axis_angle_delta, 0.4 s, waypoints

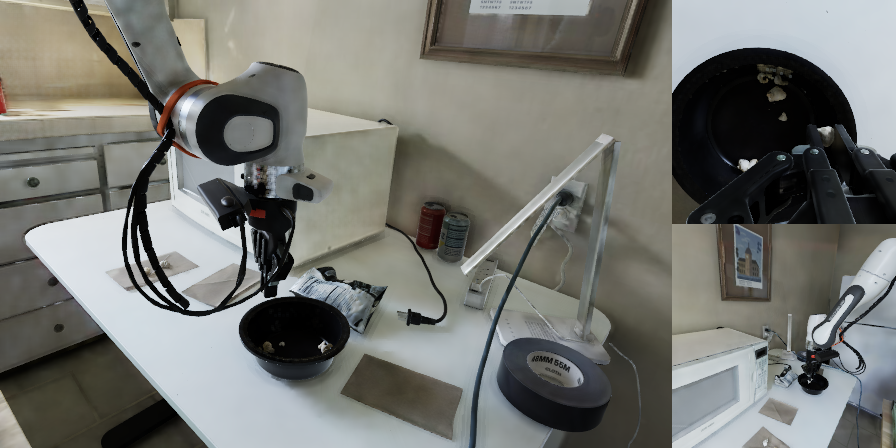R 457 -47 106, -1 1 -100, 34 94 0, 15. Camera 60 -517 471, 71 60 -37, 67 -74 8

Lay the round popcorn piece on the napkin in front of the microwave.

position: 1.8 16.5 -3.3; rotation: -0.62 -0.42 -0.66 1.1; gripper: 1.4
